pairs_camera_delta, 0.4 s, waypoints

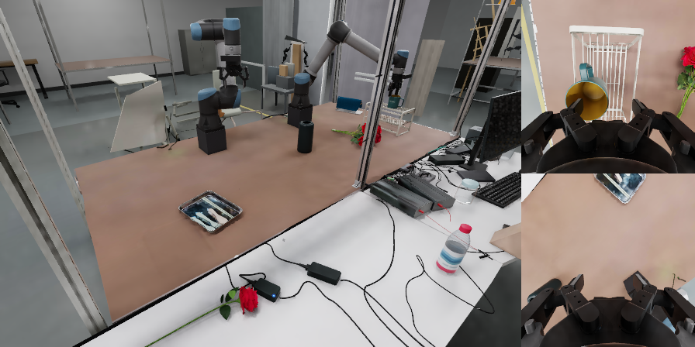R -131 -438 1354, 0 87 50, -100 -3 7, 85. L 988 -586 1993, 1 86 50, -78 32 -53, 85. Camera 777, -1 -86 -51

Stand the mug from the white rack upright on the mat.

R: position x=+0 y=+0 z=+0 | L: position x=+2 y=+24 z=+14 rotation rx=+0.0 ry=-0.1 rz=+0.1
